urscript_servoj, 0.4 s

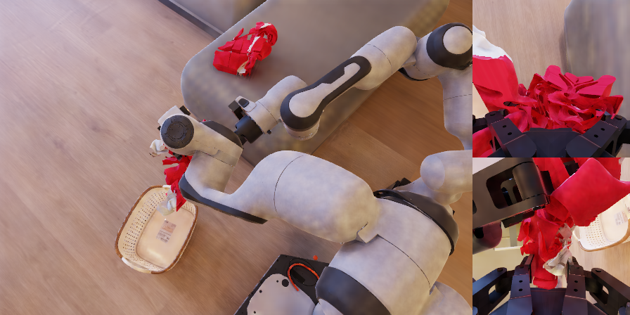R joints 134 -66 -95 -126 14 177 -43, 561 158 409, 18 93 -31, -6 -31 -95, 35. L joints -12 14 7 -115 -29 143 -22, 652 143 377, 26 -30 -92, -16 -95 26, 85. Camera 284 387 1200, 27 -31 -91, -76 -65 0
servoj([2.3335, -1.1546, -1.6663, -2.2005, 0.2388, 3.0872, -0.7490]) # right
rq_move(151) # right
servoj([-0.2159, 0.2412, 0.1159, -2.0132, -0.5112, 2.5023, -0.3908]) # left
rq_move(1) # left

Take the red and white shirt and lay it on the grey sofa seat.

servoj([2.3401, -1.1573, -1.6660, -2.2048, 0.2387, 3.0846, -0.7498]) # right
rq_move(255) # right
servoj([-0.2197, 0.2387, 0.1122, -2.0099, -0.5141, 2.5141, -0.3879]) # left
rq_move(0) # left
